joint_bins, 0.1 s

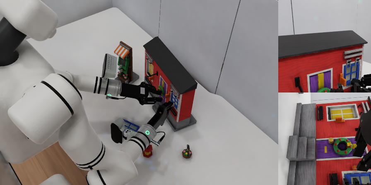R joints 18 119 -158 -40 -110 61 73, 429 -100 121, 95 31 -4, 5 -1 100, 13. L joints -11 -124 -45 -68 -57 -15 220, 415 -54 142, 77 -59 -25, -61 -79 -2, 27. Camera -104 -627 989, 41 54 -73, 80 -60 0

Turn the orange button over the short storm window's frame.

128 127 128 127 129 126 128 38 128 126 126 128 127 131 129 89
